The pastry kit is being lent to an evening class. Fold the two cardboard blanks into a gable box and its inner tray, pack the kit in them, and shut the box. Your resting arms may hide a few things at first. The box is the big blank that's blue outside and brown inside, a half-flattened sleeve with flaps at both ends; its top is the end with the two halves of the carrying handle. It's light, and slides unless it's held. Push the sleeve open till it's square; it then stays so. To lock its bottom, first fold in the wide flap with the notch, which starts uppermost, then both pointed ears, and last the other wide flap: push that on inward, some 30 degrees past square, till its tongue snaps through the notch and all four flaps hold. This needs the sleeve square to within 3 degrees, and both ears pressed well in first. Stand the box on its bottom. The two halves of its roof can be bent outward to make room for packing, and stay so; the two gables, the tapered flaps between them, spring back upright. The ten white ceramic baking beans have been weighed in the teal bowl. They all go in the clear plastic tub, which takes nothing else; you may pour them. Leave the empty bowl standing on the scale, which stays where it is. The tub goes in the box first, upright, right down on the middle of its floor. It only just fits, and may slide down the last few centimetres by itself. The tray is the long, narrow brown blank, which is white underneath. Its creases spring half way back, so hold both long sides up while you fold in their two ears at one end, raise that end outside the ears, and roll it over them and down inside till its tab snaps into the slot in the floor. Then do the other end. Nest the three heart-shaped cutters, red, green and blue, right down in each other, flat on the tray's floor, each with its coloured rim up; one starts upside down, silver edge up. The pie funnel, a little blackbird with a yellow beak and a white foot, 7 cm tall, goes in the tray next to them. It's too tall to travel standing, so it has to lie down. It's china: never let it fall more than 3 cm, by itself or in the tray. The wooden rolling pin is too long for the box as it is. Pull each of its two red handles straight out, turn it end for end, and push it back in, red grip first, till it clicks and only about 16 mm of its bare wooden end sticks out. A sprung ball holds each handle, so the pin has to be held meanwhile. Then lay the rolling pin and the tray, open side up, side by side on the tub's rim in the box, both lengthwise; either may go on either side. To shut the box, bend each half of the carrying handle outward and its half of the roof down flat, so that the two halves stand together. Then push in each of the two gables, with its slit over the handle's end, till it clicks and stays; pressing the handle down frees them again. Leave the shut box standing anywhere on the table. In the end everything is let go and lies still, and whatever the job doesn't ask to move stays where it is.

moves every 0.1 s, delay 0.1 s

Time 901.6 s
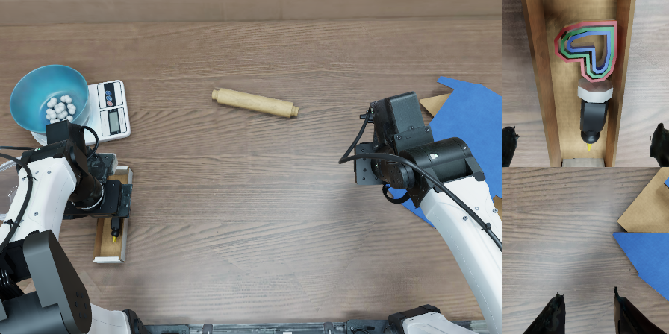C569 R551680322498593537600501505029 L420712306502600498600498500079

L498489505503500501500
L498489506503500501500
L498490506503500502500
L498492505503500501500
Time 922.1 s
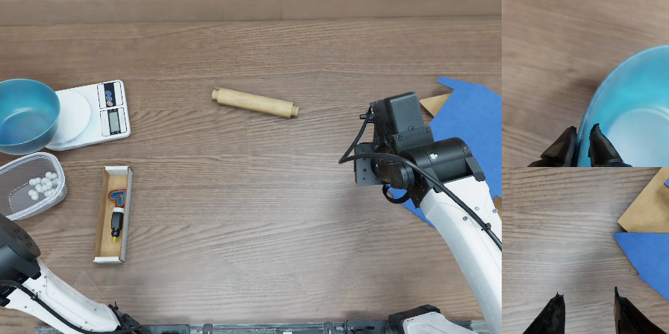C569 R551680322498593537600501505029 L358684350485578561596497528007

L516507529506490489494
L512505520505492491494
L507506516505493493494
L503507513505493494494
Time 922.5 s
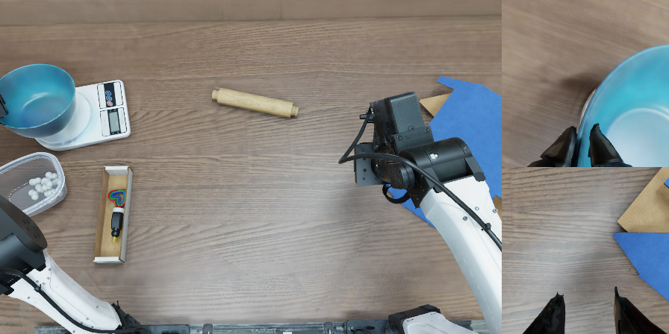C569 R551680322498593537600501505029 L364688358486577562593490534007

L504511511503494494494
L505512510503496494494
L505509509503496494494
L503505508503497495494
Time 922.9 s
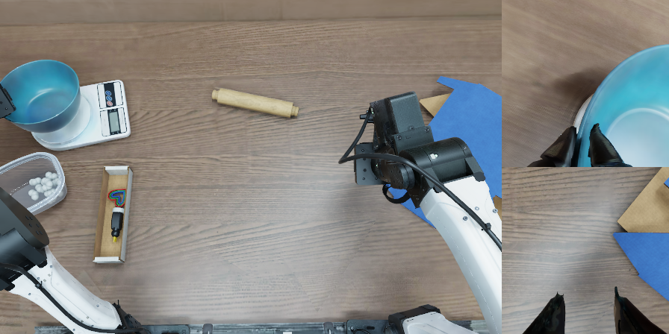C569 R551680322498593537600501505029 L365691360485576563591486539007

L501504507504498497494
L500505507504499498494
L500507505504499499494
L501506505504500499494
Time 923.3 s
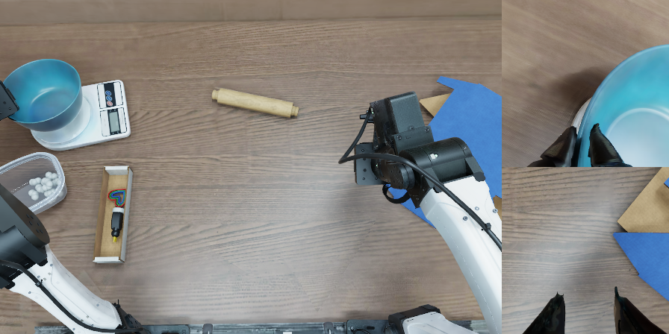C569 R551680322498593537600501505029 L365693362484575564590485540007

L502504504503500498494
L502500504503500498494
L501498505503500498494
L502498504503500498494
